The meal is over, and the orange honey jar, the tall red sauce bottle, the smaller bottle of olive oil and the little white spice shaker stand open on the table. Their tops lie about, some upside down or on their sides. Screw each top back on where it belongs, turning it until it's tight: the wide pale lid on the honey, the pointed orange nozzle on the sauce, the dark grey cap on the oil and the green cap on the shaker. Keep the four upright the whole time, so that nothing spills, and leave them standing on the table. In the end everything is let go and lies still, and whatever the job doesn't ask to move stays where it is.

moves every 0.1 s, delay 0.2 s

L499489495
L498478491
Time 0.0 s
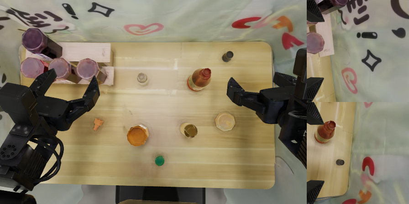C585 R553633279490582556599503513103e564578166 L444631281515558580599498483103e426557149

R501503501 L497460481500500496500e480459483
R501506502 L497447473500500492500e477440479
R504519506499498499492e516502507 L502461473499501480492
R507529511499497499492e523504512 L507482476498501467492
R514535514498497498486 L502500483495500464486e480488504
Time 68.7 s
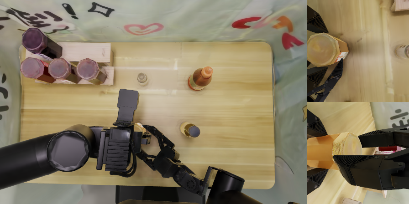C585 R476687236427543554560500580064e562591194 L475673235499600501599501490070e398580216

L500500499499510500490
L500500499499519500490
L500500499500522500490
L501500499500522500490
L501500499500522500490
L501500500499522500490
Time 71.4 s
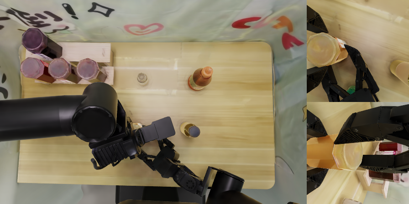C585 R476687235428543554560501580063e562591194 L474673235498600501533502406069e407578242

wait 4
L501499499499508499490
L501499499499516499490
L500499499500519500490
L500499500500519500490e512488530
L499499500500512500490e508490523
L499499501500505500490
hold
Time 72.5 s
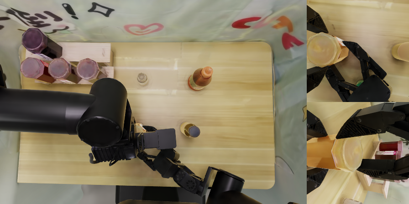C585 R476687235428543554560501580062e562591194 L475673235499600501507501400069e410576249

hold
hold
hold
R500499500500500500519 L500499500500500500515
R500499500500500500519 L500499500500500500515
R501499500500500500517 L500500500500500500514
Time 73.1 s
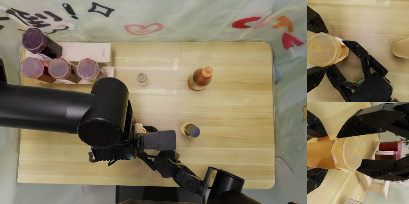C585 R476687235428543554560500580063e562591193 L475673235499600501506501400069e411575251

R501500499500500500508 L500501502501499501506e504493512
R507494489 L499501503e505491515
R512487480 L498502508
R526480461498499499500 L508493514501500496500
R536475449497497498500 L518483517500500491500
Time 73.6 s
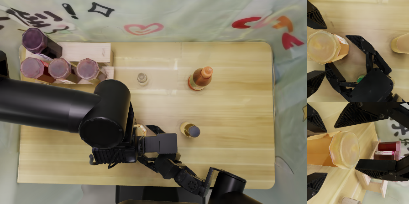C585 R479685233428543554560500580080e569589191 L475672233499600499505500400083e411572255

R539487451495493495491 L525467535501500484490
R536499461493489492491 L527456549501500479490
R530503475494487491488e541480505 L507455567502501481487
R526503481496485490492 L488460574503502485492
R519502486497483491492 L473467579504502488491
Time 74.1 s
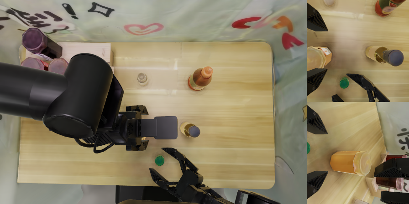C585 R497681213426555539547501588071e591578183 L487656247528596495501494400073e400558259

R517502490497483492495 L468471577504502490494
R515502494498486493494 L467481570504501493494
R513501495499488494500 L471488562504500494500e480485481
R506499496499493497500 L484502539503499497500e493500490
R502499499 L496513520502498499500
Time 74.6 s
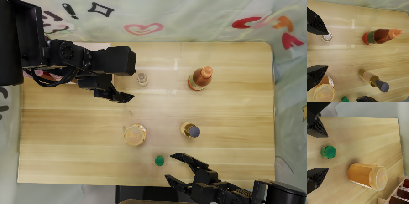C585 R506683208428568516521500598062e603572189 L475643278545589495493498400063e383539255

L503510505
L499504505
L498501505
L498501506
L498501506
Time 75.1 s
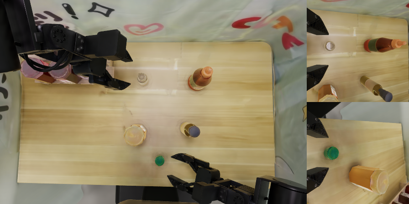C585 R506683208428568514519500598061e604571190 L475645281546589496494499400062e382539253

L498501505
L498501505
L498501505
L498501505
L498501505
L498501505
L498501504
L499500503
L500500502
hold
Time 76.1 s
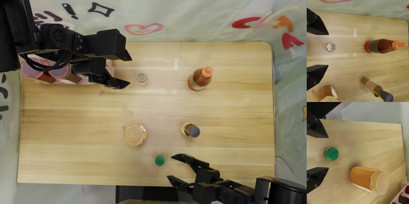C585 R506683207428568514519500598061e604572190 L474646282546589497494499400062e382539253

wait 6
R496504501
R493508503
R484513506500499500492
R479518508500499500492
R479517508501500501494
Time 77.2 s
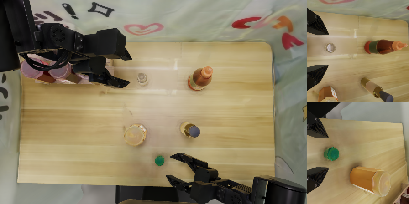C585 R504686208428569513519501598059e601574190 L474646283546589497494500400062e382539253

R482515507
R488511504500500500491
R491505504500500500491
R496503502500500500460
R497502501500500500460
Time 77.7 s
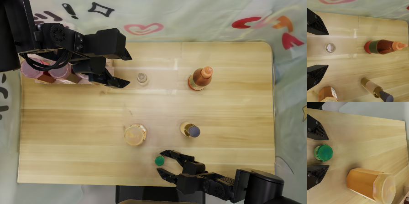C585 R497693210428568513519501598047e593580191 L474646283546589497494500400062e382539253

R498500501501499500462
R498499502501500500468
R498499501500500500468
R498499501500500500468
R498499501
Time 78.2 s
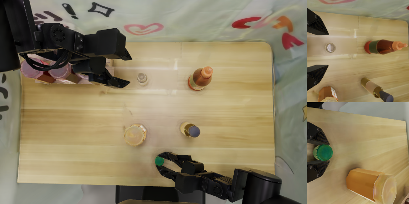C585 R496693210428568513518500598032e593580191 L474646283546589497494500400062e382539253

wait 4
R500488504
R500476507
R503456512
R503441515
R500436524
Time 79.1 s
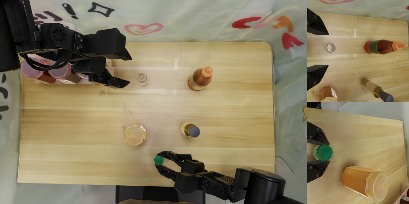C585 R496684213429569513518500598032e598576192 L474646283546589497494500400062e382539253

R496438530
R490452546501501501490
R484465557500502501490
R480480568501503501490e483521513
R477487572502503501490e474527516
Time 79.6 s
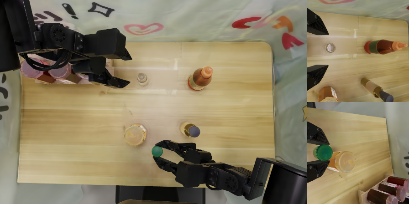C585 R493659230429569512519502598032e606570196 L474646283546589497494500400062e382539253

R478496572501504500490
R478499572501505500490
R479503573502506500490
R480505571502508500490
R486507563501510500490
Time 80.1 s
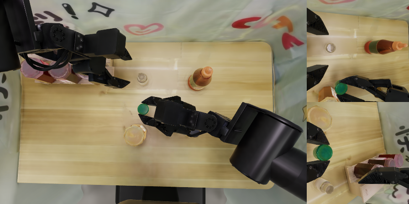C585 R481657263429569518526502597032e593582205 L474646283546589497494500400062e382539253

R490506553501512500490
R496507537501510500490
R497504523501507501490
R500503511500504500490
R500501504
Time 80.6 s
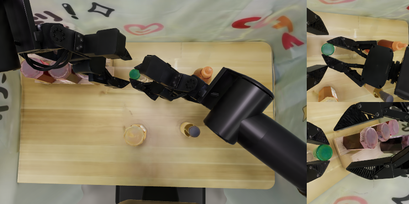C585 R476660285433568530541500591032e581589212 L474646283546589497494500400062e382539253

hold
hold
hold
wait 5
R501501499
R503502498
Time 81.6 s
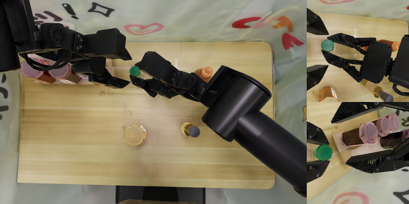C585 R476661286434568531543500590032e580589213 L474646283546589497494500400062e382539253

R504504498
R505506497
R505505496
R505505496
R504504497
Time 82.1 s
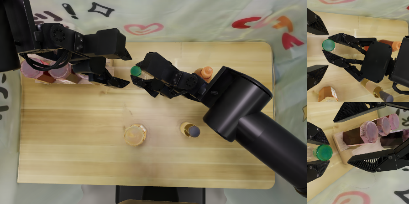C585 R477661286433568531543500590032e580589212 L474646283546589497494500400062e382539253

R504505497
R504505496
R505507496
R505506496
R505506497
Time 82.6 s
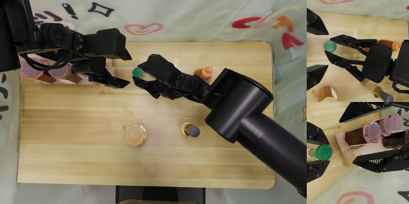C585 R478663285433568531543500590032e581589212 L474646283546589497494500400062e382539253

R505506497
R504505497
R502505497
R501506498
R501507498
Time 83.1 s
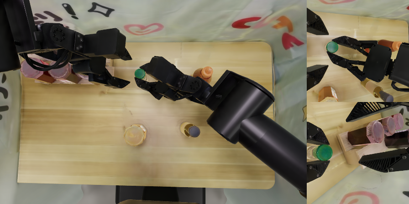C585 R480665285434568531543500590032e581588211 L474646283546589497494500400062e382539253

R500506498
R499505498
R499505498
R500504499
R500505499
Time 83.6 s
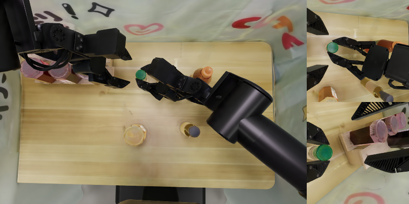C585 R480668285434568531543501590032e581589211 L474646283546589497494500400062e382539253

R499505499
R499505498
R500504499
R500505499
R500505499
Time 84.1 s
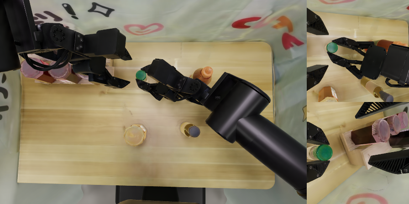C585 R480670285434568531543501590032e580589212 L474646283546589497494500400062e382539253

R499505498
R499505498
R499504499
R500505499
R500505499
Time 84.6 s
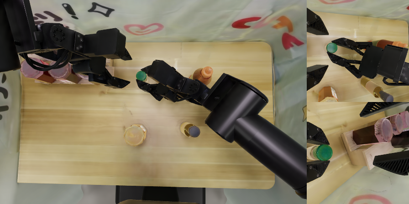C585 R480672285434568531543501590032e579589212 L474646283546589497494500400062e382539253

R500505498
R500502499
R500502498
R500502498
R501502498
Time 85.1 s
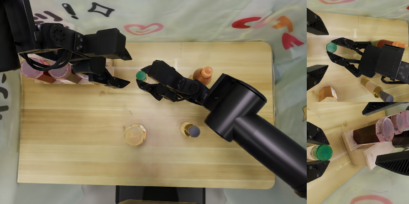C585 R480673285433568531543500590032e579589212 L474646283546589497494500400062e382539253

R501502498
R501502498
R501502498
R501502498
R501502498500499500515
R501502498500500500515
R502501498500500499513
R500499499500500500506
R499499500501500502510 L502497499500499503500
R500501500502500503508 L505494498500498506500
R504512497504502507512 L517506500501498515500
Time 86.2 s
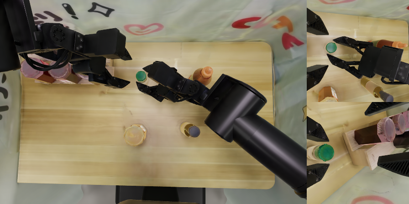C585 R480673285433567532542500591048e578589212 L473646282544590497496499400062e386541257

R506521496505503512509 L523522503501497524500
R511535491504503511509 L527532501501499525500
R512538493504502509505 L522540501501500523500
R503532500502501505500 L514533497500500514500
R492524507 L509522496499500507500
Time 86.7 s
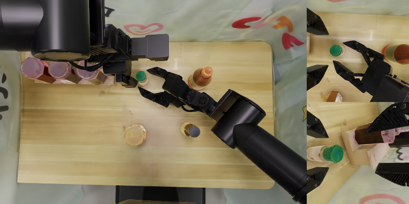C585 R483683283423551539545500589062e573591213 L478658285506600500503500400062e406549271

R486511509501500501487 L501512498499500503500
R490505507500500501487 L501506499
R496503504500501500460 L500503500
R497500503500500500460
R497499501500500501460 Le502495504
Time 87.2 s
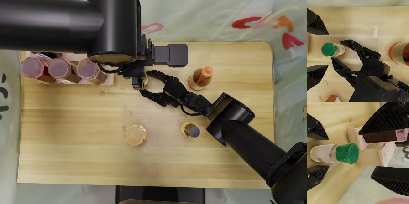C585 R480691285423550540546500589044e560592220 L481664284501600499502499400062e419555274

R498498501500500501464 Le502495504
R499499500500500500464e503499503 L499499503
R499499501500500500464 L500499502
hold
hold
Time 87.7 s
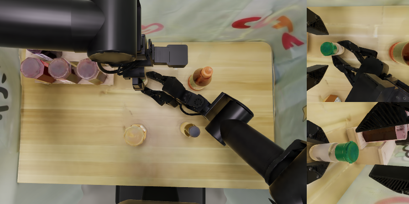C585 R479691285423550540546500589036e560592221 L481664284500600499502499400062e420555274

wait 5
L497506501500500500495
L495512501500500500495
L494521501
L496527499
L498522497499500501487
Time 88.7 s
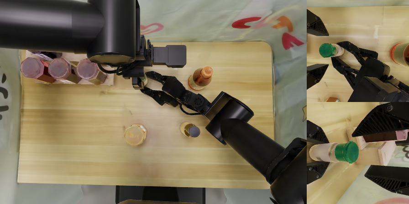C585 R479690285423550540546500589036e560592222 L480668285501600500502500400058e420555274

L499514496499500501488
L500507498500500500460
L500504499500500500460
L499502500500500500462
L499502500500500500469
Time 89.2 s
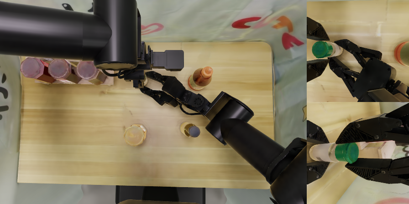C585 R479690285423550539546500589036e560592222 L480674284500600500502500400032e422558273

L499501500500500500469
L499501500500499500469
L499501500500509500490
L499502500500519500490
L499501500500523500490
L499500500500523500490
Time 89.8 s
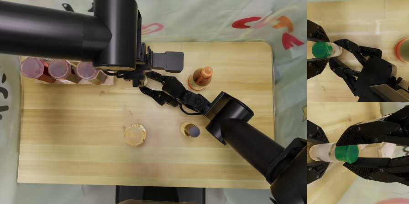C585 R479691285423550539546500589036e560592222 L480675284501600499490499401032e422555275

L499498500501523500490
L499497500501524501490
L499499500500524501490
L499501500500523500490e504490505
L499503499500523500490e503493503
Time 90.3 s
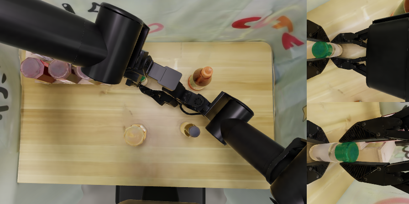C585 R479690285423550540546500589036e560592222 L480674284500600500450500413032e426547280

L499504499500522500490
L498503499500523501490
L498501499500523501490
L499499499500523500490e502494502
L499500500499523500490e500497501
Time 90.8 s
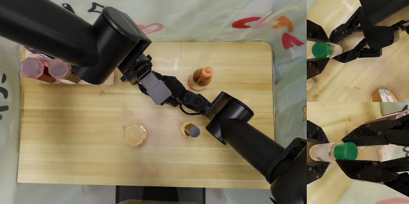C585 R479690285423550539546500589036e560592222 L480675284501600500419501441032e429542282

L499503499499522500490
L499504499500522501490
L499504499500523501490
L499504499500523500490e501503499
L499504500500523500490e497506498
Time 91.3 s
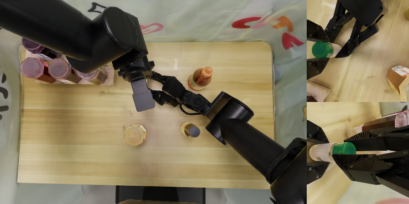C585 R479690285423550539546500589036e560592222 L480676284500600500402500479032e432539283

L498505499499521500490
L500500500500500500490
L500500500500500500490
L500501499499504500490
L500501500500503500490
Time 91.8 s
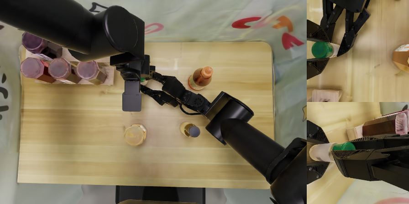C585 R479690285423550540546500589036e560592222 L480676285501600499400501501032e433539284

hold
hold
hold
hold
L500500500500509500490
